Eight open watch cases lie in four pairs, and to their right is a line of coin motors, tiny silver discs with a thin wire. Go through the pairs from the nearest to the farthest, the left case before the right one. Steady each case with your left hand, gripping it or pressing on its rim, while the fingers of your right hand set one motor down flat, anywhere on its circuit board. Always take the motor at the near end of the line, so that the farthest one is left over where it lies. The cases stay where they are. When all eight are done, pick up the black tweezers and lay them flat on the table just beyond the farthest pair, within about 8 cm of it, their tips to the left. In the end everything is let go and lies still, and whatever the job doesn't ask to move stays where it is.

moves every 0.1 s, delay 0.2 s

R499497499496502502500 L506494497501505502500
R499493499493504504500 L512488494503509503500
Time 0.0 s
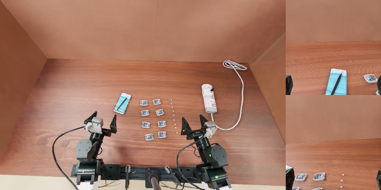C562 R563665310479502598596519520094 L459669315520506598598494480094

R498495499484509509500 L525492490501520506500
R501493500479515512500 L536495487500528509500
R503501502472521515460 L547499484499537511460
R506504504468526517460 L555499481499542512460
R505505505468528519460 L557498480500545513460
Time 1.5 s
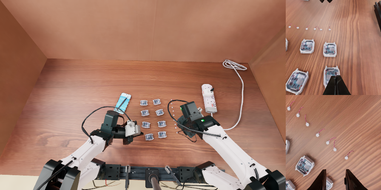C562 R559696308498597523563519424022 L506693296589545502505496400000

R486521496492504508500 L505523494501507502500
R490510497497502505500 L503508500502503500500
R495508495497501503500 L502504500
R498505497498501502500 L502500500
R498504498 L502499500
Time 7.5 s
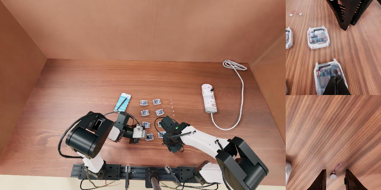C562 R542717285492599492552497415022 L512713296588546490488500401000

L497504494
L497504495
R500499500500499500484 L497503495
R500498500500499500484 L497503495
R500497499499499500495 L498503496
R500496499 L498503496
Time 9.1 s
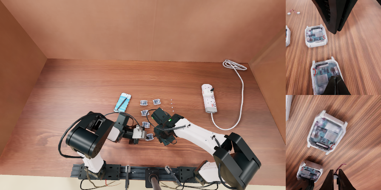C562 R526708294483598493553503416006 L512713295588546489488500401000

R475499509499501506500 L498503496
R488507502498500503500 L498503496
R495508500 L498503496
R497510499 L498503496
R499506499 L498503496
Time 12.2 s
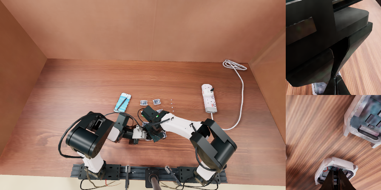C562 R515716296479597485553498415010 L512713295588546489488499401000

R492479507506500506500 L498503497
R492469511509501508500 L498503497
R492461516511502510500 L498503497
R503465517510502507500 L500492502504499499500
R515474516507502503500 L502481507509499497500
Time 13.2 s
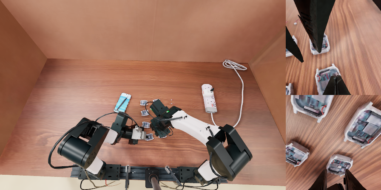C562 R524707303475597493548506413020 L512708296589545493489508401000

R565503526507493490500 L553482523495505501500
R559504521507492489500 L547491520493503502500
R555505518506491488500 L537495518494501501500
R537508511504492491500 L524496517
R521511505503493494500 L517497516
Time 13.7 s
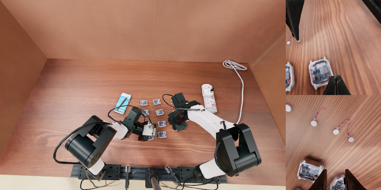C562 R549709312485599497548505413020 L526705297586547482480501402000

R504511500502496498500 L509501511501499498500
R496510498500499501500 L505504506501499499500
R496505499 L505500506
R497501500 L505497506
R498498501 L506495506
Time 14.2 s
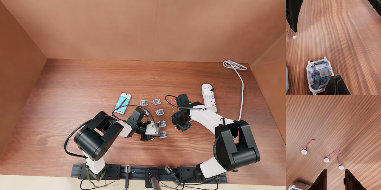C562 R555714313490599497553503415020 L528709297585549481480496402000

R499497501 L506495506
R499497501 L506495506
R499497501 L505494506
R499497501 L505495505
R499497501 L504495505
R499497501 L504495505
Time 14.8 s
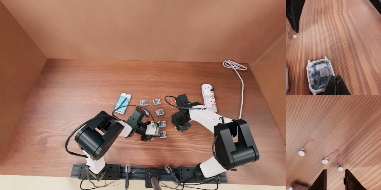C562 R555714312490599497552503415020 L528710297585549481481496402000

R499497502 L503496504
R499497502 L503496504
R500497502 L503496504
R500498501 L502497503
L501498501
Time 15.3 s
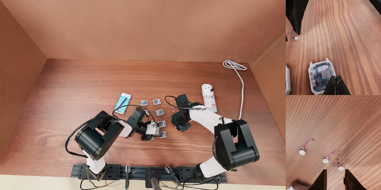C562 R554714312490599497552503415020 L529709298586548482481497402000

hold
hold
R500504498499500499500 L501505497
R500508496497500499500 L502511495
R501511494495500498500 L500517494
R502514492494500498500 L496521493497500502500
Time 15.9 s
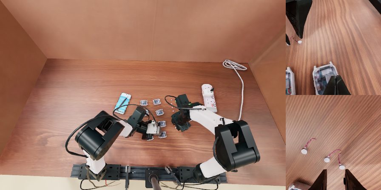C562 R554714313489599498552504415020 L531708299587546483480501402000

R502514492494500498500 L495520493497500502500
R502512493494500498500 L496519492497500502500
R502510495496500498500 L496514492497500502500
R501508496496500499500 L495510492496500503500
R501507496497500499500 L494508492497500503500
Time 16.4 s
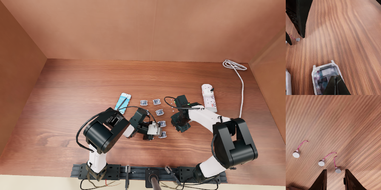C562 R555716311490599495552500415020 L532713299587546482480501402000

R501507497497500499500 L495507493497500502500
R501507497497500499500 L495507493497500502500
R501505497 L494507492497500502500
R500503499 L495507493497500502500
R500503499 L495507493497500502500
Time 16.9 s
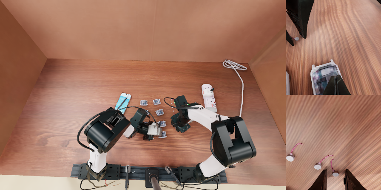C562 R555717311491599493552499415020 L532713299587546482480501402000

R500503499 L495507493497500502500
R501503499 L495507493497500502500
R500501499499500499486 L495507493497500502500
R500500499499500499486 L495507493497500502500
R501499499499500499494 L495507493497500502500
R501498499 L495507493497500502500
R499491506501500500500 L495507493497500502500
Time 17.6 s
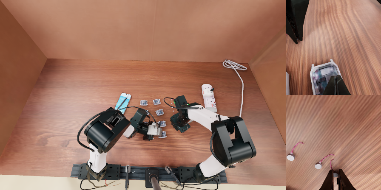C562 R554717311491599493552499415006 L532713299587546482480501402000

R497485511504500501500 L495507493497500502500
R492478511504500503507 L495507493497500502500
R487471510504500505500 L495506493497500502500
R473467503503500510500 L495507493497500502500
R460467497502500514500 L495507493497500502500
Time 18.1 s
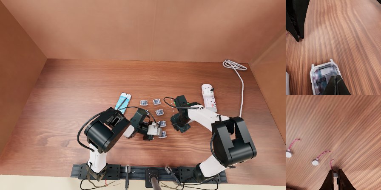C562 R554715310490599491553497415006 L532713299587546482480501402000

R453474488499500516500 L495507493497500502500
R451480482496501518500 L495507493497500502500
R458488483495502516500 L495507493497500502500
R465494484494502513500 L495507494497500502500
R479501490496502509500 L495506493497500502500
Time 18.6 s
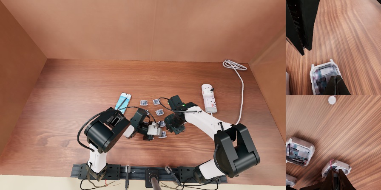C562 R540708305476596489555504416006 L532713299587546482480501402000

R489506494497502505500 L495506493497500502500
R497510496497502502500 L495507494497500502500
R499512497 L495507493497500502500
R500509496 L495506493497500502500
R500505497 L495506494497500502500
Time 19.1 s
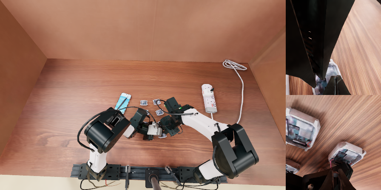C562 R533710303467594487553507415006 L532713299587546482480501402000

R499502498 L495506493497500502500
R499502498 L496506494498500502500
R499502498 L495506494497500502500
R499502498 L495506494497500502500
R500502498 L496506494498500502500
L496506494
L495506494497500502500
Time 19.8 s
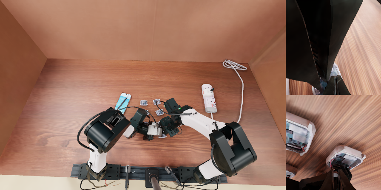C562 R533711302467593486552505415006 L532713299587546482480501402000

L495506493497500502500
L496506494498500502500
R503504499499500499500 L495506494498500502500
R505509497497500498500 L495507494497500502500
R506512495495500497500 L495506494497500502500
R506514493494500497500 L495506494497500502500
R505511493495499498500 L496506494498500502500
R504508494496499499500 L496506495
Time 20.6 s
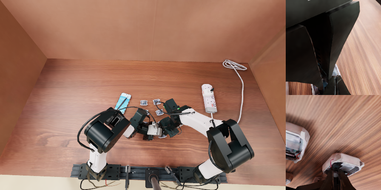C562 R533714302469593483552502415006 L532713299587546482479500402000

R503504496497500499500 L496507495498499502500
R503503497 L496506496
R503502497 L496507496498499503500
R503502497 L497506496498499503500
R503502498 L497506497
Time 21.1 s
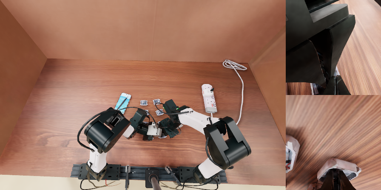C562 R534716301470593481552499415006 L531713298587545482479501402000

R502502498 L497506497
R502502497 L497506497
R502502497 L497506497
R501499499500499501514 L497506497
R500495501501499501506 L497506497
R498487505505499503500 L497506497
R495479510509499505500 L497506497
R496470515513500506500 L497506497
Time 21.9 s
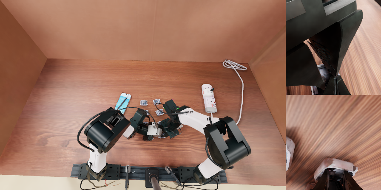C562 R534716300469593479552498415012 L531713298587545482479501402000

R497463518515501507500 L497505497
R499465520514501505500 L500494500502499500500
R502471522511501502500 L502483504505499498500
R511481523508500498509 L504473507508499496500
R517485528508500494509 L507463511511500493500
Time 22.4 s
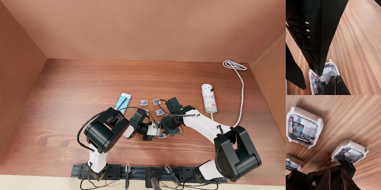C562 R533708303465593490551510415012 L531713298587546482479500402000

R523489532509499491505 L500462517510497493500
R527493534509499489500 L490466520507494495500
R531496535510499488500 L471473526503488497500
R532497535510498487500 L457476534502483498500
R531497533509498487500 L451479537502482498500
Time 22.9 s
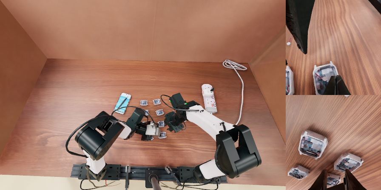C562 R540706309471595492550508414020 L528708299588546486484501401000

R529498531509498487500 L452480536504484498500
R531498529509497487500 L462483529506490496500
R533498528509496487500 L471483523509494494500
R526503519507497490500 L486487516510499494500
R517508511505497493500 L496492510509501496500
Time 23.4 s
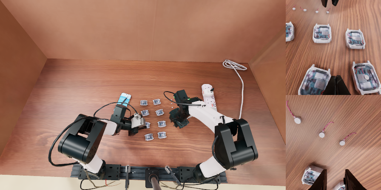C562 R552710316486599495552503415020 L506708311587549505510493401000

R503509505503499497500 L502497508507501498500
R497510498500500500500 L503502508504500500500
R497506500 L503499508503500500500
R498501502 L502495510504499499500
R499498503 L503492511506500499500
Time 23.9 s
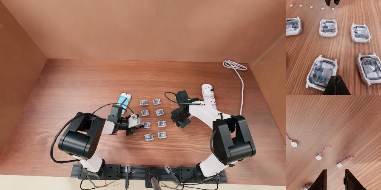C562 R554714317489599497553503415020 L505710311587549506511493401000

R499497503 L503491510505500499500
R499497503 L503492510505500499500
R499497503 L502491510505500499500
R499497503 L502491510505500499500
R500498502 L502492509505500499500
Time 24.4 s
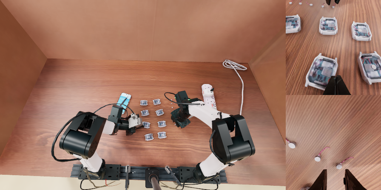C562 R554714317489599496553503415020 L505711311587549507511494401000

R500498502 L502492509504500499500
R500498501 L502493508504500499500
R500497501 L502493507503500499500
R500498501 L501495504
R500498501 L501496503
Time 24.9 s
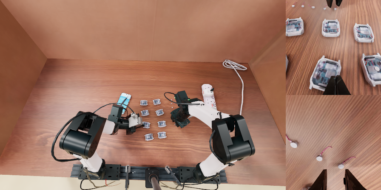C562 R554714317489599497553503415020 L505710312587548508511496401000

R500498501 L501497502
R500498501 L500498501
R500498501
hold
hold
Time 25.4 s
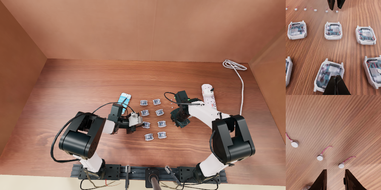C562 R554714318489599497553504415020 L506709314587548509511498401000

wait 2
R502504499498500499500 L499505498
R503508498497500499500 L497510497500499500500
R504511496495500498500 L497515496
R504514494494500498500 L496523491495499501500
R504514494494500498500 L497528487493500501500
